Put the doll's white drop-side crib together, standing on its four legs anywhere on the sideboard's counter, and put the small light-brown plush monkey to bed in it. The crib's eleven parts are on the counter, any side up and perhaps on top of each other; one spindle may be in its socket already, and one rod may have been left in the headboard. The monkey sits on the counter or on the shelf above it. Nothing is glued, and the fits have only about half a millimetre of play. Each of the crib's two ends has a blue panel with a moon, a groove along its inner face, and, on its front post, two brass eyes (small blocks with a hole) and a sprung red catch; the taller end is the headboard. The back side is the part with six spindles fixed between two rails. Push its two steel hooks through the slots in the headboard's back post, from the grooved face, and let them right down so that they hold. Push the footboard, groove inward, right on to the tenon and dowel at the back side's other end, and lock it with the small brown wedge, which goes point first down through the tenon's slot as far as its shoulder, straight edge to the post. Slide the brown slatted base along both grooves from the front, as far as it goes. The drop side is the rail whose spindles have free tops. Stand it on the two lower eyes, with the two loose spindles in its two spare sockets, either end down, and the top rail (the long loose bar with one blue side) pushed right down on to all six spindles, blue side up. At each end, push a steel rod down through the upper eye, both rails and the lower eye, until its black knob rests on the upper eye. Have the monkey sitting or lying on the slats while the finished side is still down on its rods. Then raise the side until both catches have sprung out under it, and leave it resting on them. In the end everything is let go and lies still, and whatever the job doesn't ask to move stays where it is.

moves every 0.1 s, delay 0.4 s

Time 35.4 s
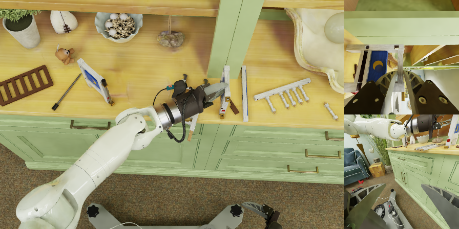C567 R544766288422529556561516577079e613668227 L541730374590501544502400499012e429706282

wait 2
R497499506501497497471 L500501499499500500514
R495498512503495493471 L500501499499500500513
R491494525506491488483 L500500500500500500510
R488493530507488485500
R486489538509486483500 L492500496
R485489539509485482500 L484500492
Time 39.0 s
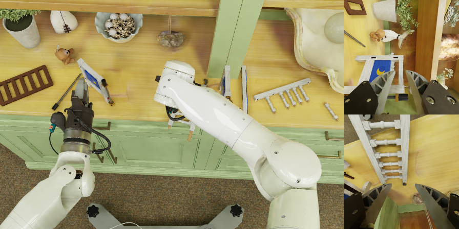C567 R508749387512588546405497531051e557679297 L436727380499501600501400501023e390705244

hold
hold
hold
hold
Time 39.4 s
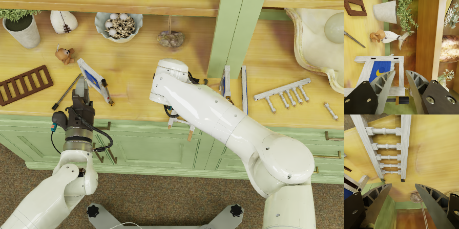C567 R508749390514587548404500528051e554677299 L436727381499501600501400501023e392706245

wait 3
R501508504501500501481 L501499513
R502514508501500501481 L501498523
R504516507500500500489 L501496523
R502516505 L502498514
R501516503 L502500507
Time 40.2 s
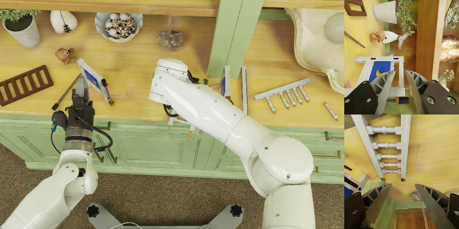C567 R507749391514586549404499528043e553678299 L436728382499502600501400502023e392706246

R501516501 L501500505
R501513501 L501500504
R501508500 L501499502
R501506501 L501500503
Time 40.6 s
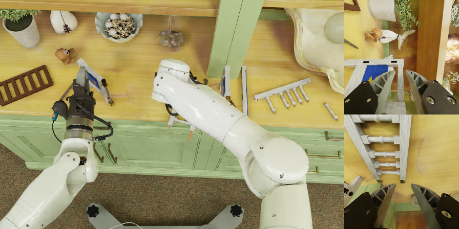C567 R508754393513586549404499528033e552679299 L436727389499501600501400501023e395707251

R501507502 L501500505
R501507501 L501500506
R501507501 L502499503500501500477
R500507502 L501499501500501500477
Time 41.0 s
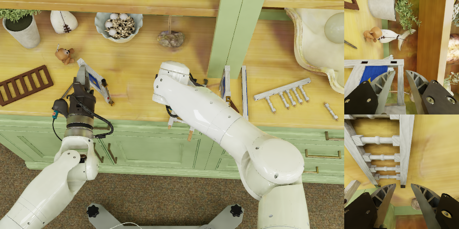C567 R509757394513586549404499528033e550680298 L436727390499501600501400501023e395707252

R501507501 L500500500500500500489
R501506500 L500500500500500499489
R501504500500500500467 L500500500500500499489
R500503499500500500467
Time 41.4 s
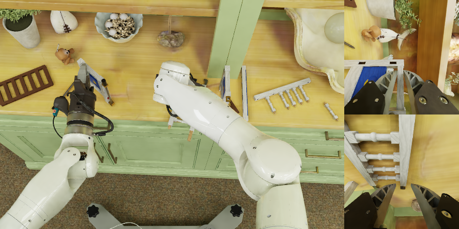C567 R509759395513586549404499528033e549680298 L437727392500501600501400501012e396707252

R500502499500500500481
R500502499500500500487
R500503499500500500487
R500502499499500500487
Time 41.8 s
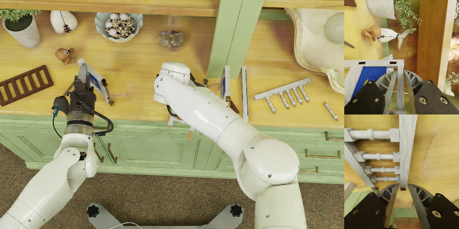C567 R509760396514586549404499528014e548680298 L437727392500501600501400501012e396707252

R500502499
R500502499
R500502499
R500502498
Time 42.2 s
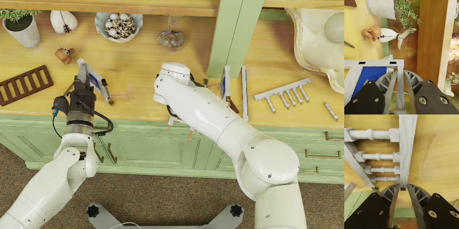C567 R509760396514586549404499528014e548681298 L437727392500501600501400501012e396707252

R500502498
R500502499
R500502499
R500502499
R500502499
R500502499
R500502499
R500502499
R500502499
R500492498 L502495500500501500490
R500483498500500500490 L504489500500502500490
R499473497503497497490 L512488499500508501490
R497466496506494494490 L518489499501512501490
R496463489509489489490 L524490497501517501490
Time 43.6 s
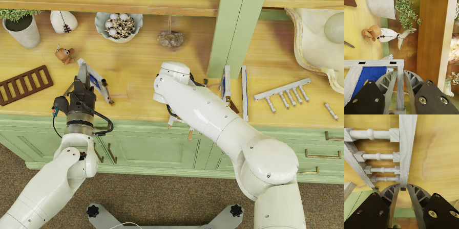C567 R509760395514587548404500528014e549680298 L437726392500501600500400501012e395706252

R495460484511486486490 L531490496501521500490
R492460483513483485490 L531489497501522501490
R490460484513482484490 L532489497500523501490
R490464485513483483490 L532489497500523501490
